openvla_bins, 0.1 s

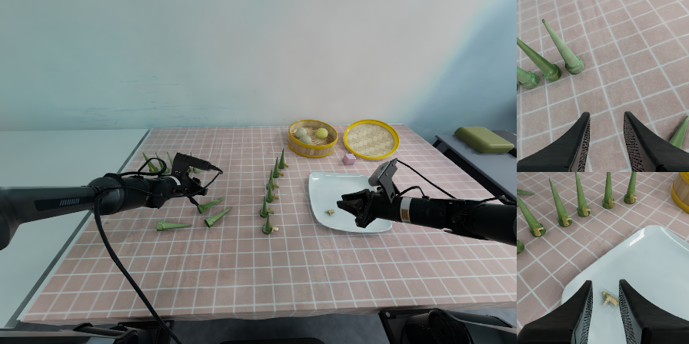R 243 83 493, -56 1 83, 71 -50 49, 23. L -215 34 572, 6 -3 100, 95 32 -4, 30. Camera 515, 0 -69 -72

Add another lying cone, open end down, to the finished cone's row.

128 128 128 128 128 128 60 131 131 125 117 129 138 79
